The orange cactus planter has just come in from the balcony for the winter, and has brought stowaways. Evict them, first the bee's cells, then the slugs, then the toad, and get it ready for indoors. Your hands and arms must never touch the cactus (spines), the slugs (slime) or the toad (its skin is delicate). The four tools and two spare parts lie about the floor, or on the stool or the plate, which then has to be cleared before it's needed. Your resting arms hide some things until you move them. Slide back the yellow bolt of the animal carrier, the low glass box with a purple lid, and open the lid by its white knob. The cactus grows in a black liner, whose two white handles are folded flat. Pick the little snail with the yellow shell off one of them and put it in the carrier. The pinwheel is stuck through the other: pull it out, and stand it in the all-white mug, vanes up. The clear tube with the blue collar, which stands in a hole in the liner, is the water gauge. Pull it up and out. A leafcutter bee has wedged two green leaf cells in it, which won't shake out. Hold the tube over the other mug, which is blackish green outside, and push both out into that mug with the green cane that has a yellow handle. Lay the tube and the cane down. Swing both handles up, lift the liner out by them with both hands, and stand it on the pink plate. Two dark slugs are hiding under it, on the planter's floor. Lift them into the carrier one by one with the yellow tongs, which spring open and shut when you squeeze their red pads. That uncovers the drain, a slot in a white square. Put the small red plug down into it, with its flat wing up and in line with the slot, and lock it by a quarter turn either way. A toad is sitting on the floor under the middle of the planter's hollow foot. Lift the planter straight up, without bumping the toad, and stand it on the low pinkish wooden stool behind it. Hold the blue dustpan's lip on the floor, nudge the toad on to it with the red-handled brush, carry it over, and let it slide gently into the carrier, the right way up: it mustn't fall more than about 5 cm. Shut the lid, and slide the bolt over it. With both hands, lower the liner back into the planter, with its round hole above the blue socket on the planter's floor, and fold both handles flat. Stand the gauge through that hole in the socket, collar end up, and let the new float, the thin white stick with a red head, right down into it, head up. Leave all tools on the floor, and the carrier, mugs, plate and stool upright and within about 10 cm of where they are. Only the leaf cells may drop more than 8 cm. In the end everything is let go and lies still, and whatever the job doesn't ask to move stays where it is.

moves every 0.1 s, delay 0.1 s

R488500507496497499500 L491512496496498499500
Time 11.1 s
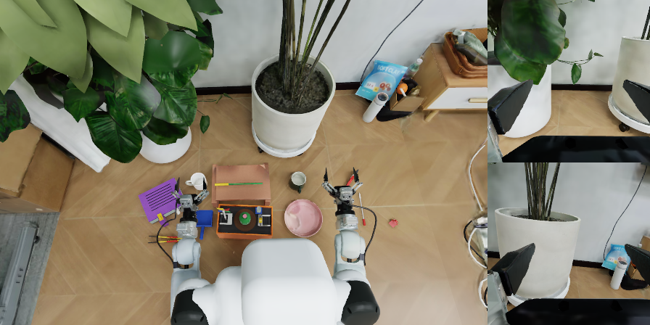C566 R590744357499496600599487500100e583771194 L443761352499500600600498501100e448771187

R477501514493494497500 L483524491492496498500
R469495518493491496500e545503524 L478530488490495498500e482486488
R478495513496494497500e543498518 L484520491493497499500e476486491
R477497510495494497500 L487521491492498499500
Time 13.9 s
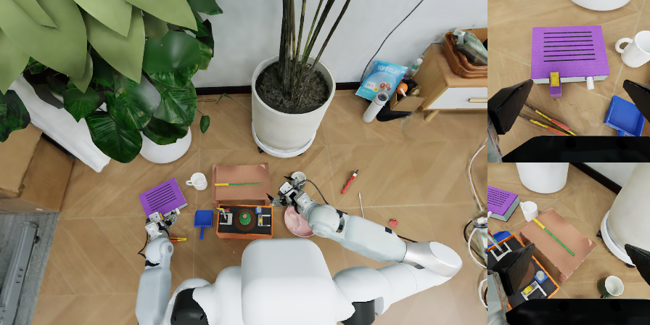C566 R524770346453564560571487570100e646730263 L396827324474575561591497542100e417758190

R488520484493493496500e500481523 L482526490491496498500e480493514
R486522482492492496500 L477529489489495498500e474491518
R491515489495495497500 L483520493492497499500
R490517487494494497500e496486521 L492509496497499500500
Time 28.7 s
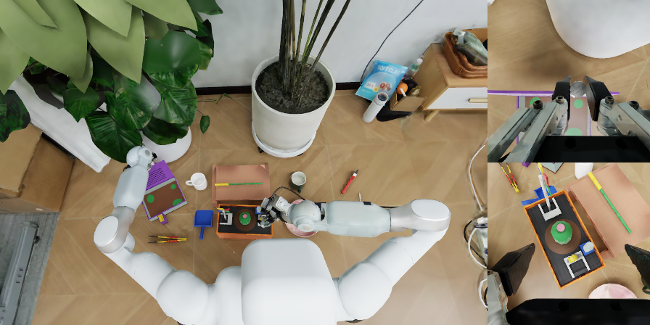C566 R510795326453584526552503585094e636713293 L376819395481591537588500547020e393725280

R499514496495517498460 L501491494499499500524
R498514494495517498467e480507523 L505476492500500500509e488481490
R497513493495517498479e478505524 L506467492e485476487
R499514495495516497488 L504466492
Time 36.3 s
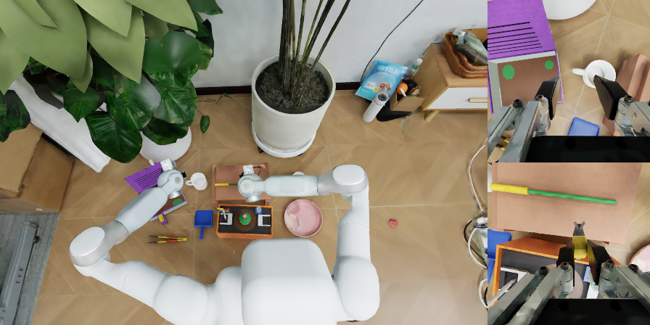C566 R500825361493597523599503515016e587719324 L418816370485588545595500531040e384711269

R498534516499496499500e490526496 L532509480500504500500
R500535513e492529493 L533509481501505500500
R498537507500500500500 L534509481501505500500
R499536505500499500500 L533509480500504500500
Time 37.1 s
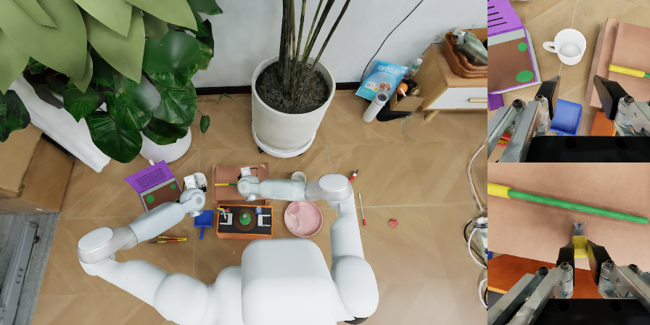C566 R498847366493597523598502521016e580732321 L442821357489587549598500521040e386717270

R502504501 L509503494
L500502499
R500500501500500500519
R500500501500500500519
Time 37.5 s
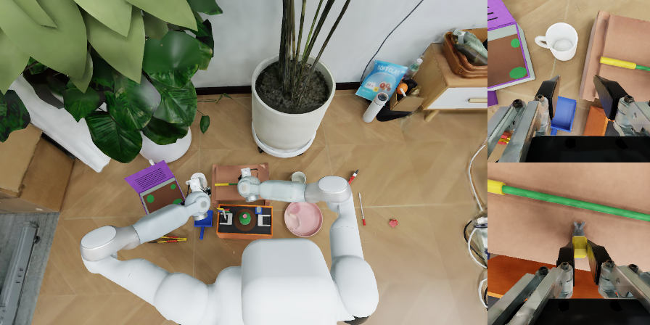C566 R498848366493597522598502520019e580735320 L445822356490587549598500520040e386718272

R500500501500501500515 L499501499
R501500501500501500505 L499501499
hold
hold
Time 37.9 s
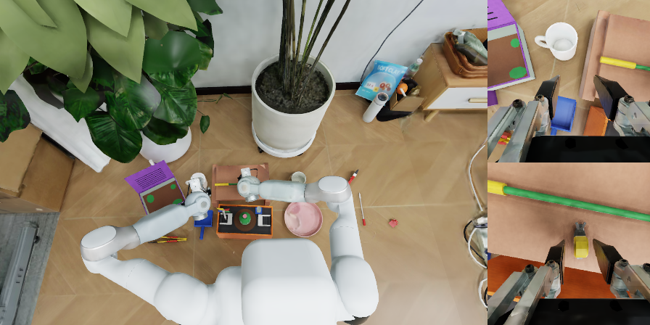C566 R498848366493597522598503520033e581734320 L445822356490587549598500520040e386718272

hold
R501492501
R501485501
R499481502
R499484501e507500499
R500487500e507503497
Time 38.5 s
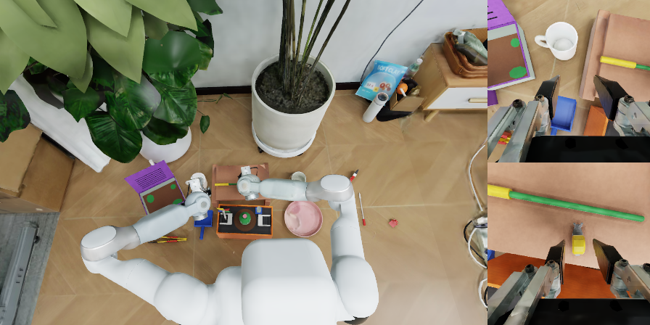C566 R498842367493597523598502520033e582733320 L445822356490587549598500520040e386718272

R499491499
R499492499
R500492500
R500491501
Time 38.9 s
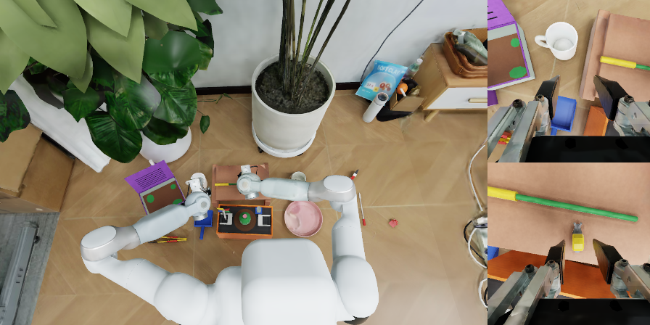C566 R498839366493597522598502520033e583733320 L445822356490587549598500520040e386718272

R500492501
R500495500
R500497500
hold
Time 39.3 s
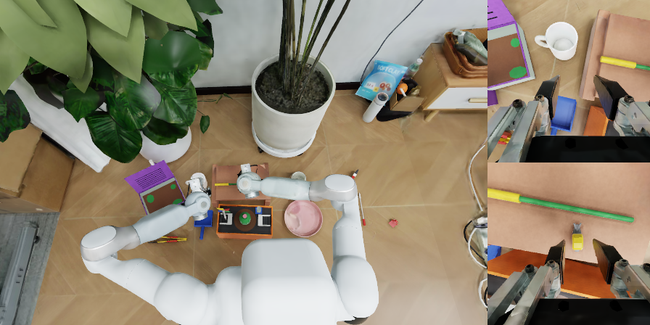C566 R498837366493597522598503520033e584732320 L445822356490587549598500520040e386718272

hold
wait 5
R506498497502495502513 L512491500
R512496494504491504513 L524483499
R517497490504490505510 L536476501
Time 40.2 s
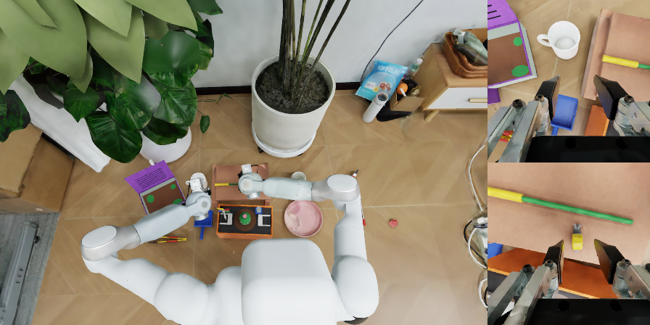C566 R500836366489596525597505526043e589731319 L448820355488587548598501521040e387718273

R509498491502494503500 L524483502
R509498491502493503500 L525487502
R509496492504490504500 L529488500
R518497490504490504500 L541484500500500499500
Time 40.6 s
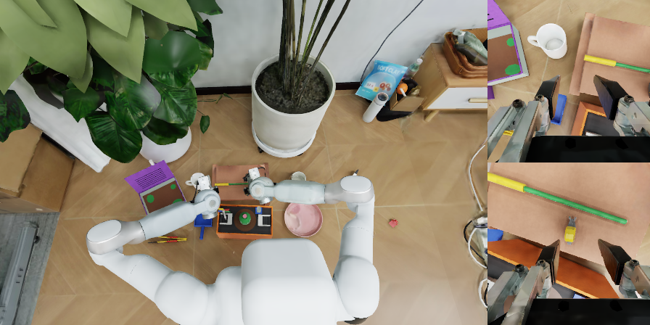C566 R504834363481594528593508537046e599728317 L458814355489587548598501521040e391720279

R510498491502494503500 L525489500e510508512
R509498492502494503500 L527494501e512510513
R509496492503491504500 L531499499
R517497490504490504500 L542498499
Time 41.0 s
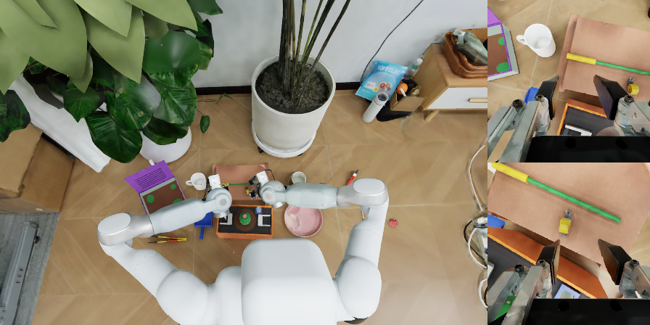C566 R508832361472592529587511547046e609726313 L470811355489587548598501522040e396723286

R511498492502494503500 L524499500
R510498491502494503500 L523503500
R510495492504491505500 L528508499
R517497490504490505500 L539510498500500499500
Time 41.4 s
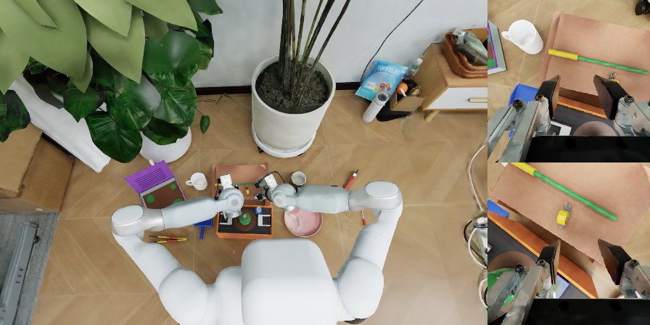C566 R512830358464588530581513558046e617722309 L481812355489587548598500522040e404726293

R511499493502494502500 L522507499e520500518
R510498493502494502500 L519512500e519499517
R510496492503491504500 L522518502
R518497490504490505500 L530524499500500500500
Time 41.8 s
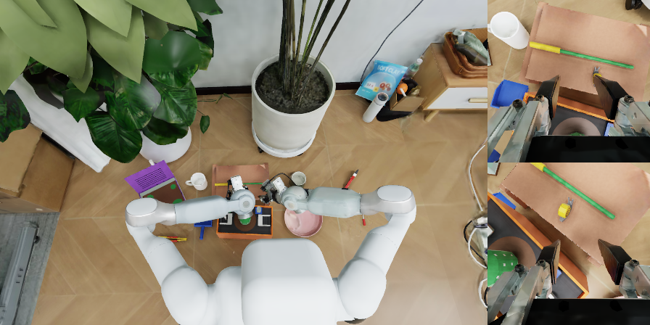C566 R516828355456585529573515567046e624719304 L491817355489587548598499522040e412729300

R511499494502494503500 L516517498
R511499493502495503500 L514518499e519503511
R510496492504491504500 L518524501e525505513
R518498490504490504500 L524529500500500501500
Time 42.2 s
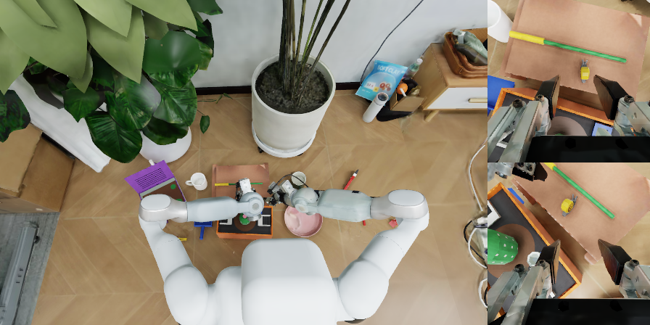C566 R520827352448580528564515576046e631716299 L499825354489587548597499523040e421733304

R511499494502494503500 L513519500
R515498493503492504500 L504508499
R518494490505487506500
R529496489506487506500 Le504488507
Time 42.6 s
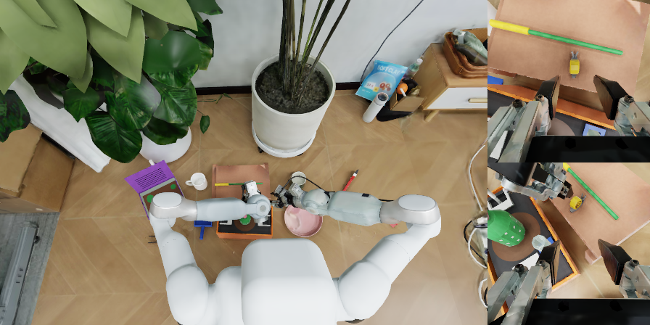C566 R525824347438575524550515585046e636713293 L502830354488587548597500523040e426735307

R527495489506486506500 Le504486509
R527496488506485506500 L500498503
R528496489507486507500e512500480 L501499502
R520500495504493503500e507503486
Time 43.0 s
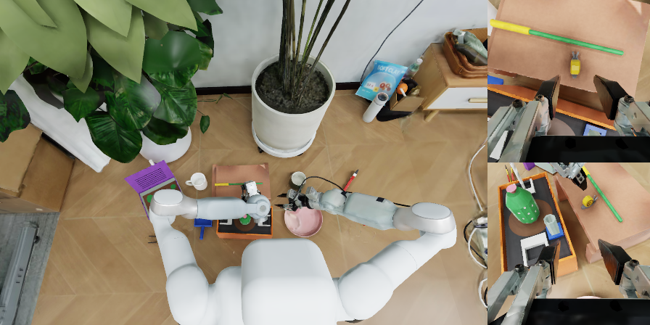C566 R534820341425565515528510595046e642710285 L502830354488587548597500524040e427731309

R517501495503494503500 L501499501e504490506
R512496492504490505500 Le505487507
R519500493503491503500 L501498503
R513502496502495501500 L501499501
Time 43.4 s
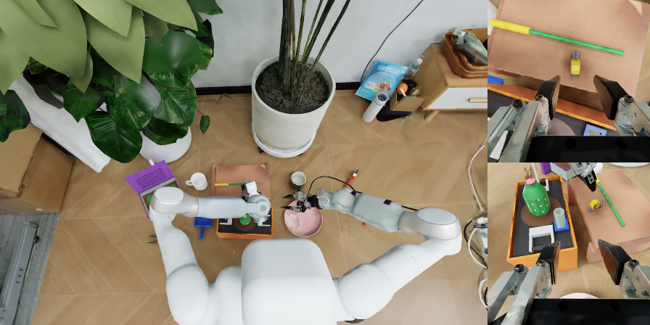C566 R539818339421560510517507598046e644711282 L502830354488587548597500524040e428729310

R509501497502496501500
R508500495502495502500 L501499501e504491505
R510501495501495502500 L501499501e505489506
R510502495501496501500 L502498502
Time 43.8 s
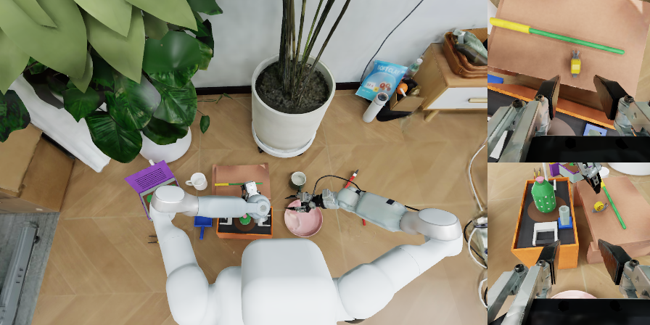C566 R542817337418557506511504599046e644711281 L502830354488587548597500524040e429728311

R509501496502496501500 L501499501
R509501495502496502500 L501499501
R508502496501496501500 L501499501
R506503497 Le504492505
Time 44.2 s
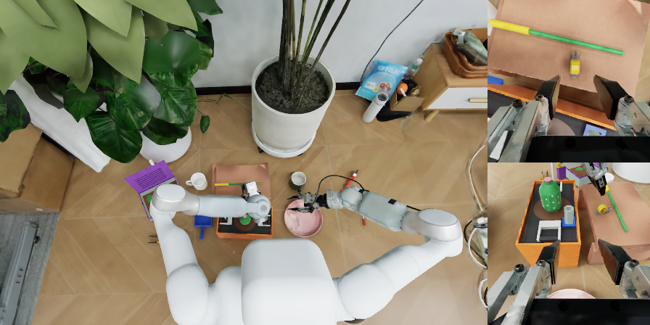C566 R545817336417555503505502600046e644711281 L502830354488587548597500524040e429726312

R503502499 Le504492504
L501498502
hold
hold
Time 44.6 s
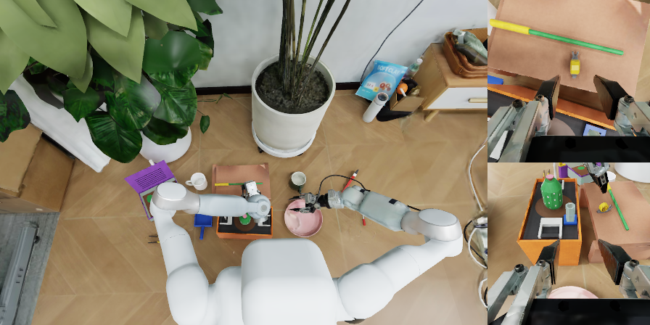C566 R545817335417556503504502600046e644711281 L502830354488587548597500523040e430726313

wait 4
L499514506
L498528512500501500500
L494530510
L494530510500501501500
L497531512
